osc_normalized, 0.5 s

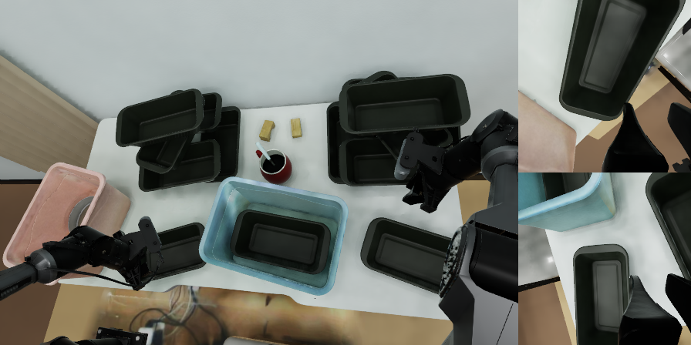R 365 -343 185, -12 45 -89, 91 -31 -28, 29. L 194 272 163, -6 10 -99, -81 -59 0, 38. Camera 145 -218 880, 35 27 -90, 7 -96 -26

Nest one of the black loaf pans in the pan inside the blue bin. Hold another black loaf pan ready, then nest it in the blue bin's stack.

[-0.110, -0.243, -0.187, -0.086, 0.051, 0.045, 0.40, -0.029, -0.043, -0.140, 0.012, 0.111, -0.261, 0.24]
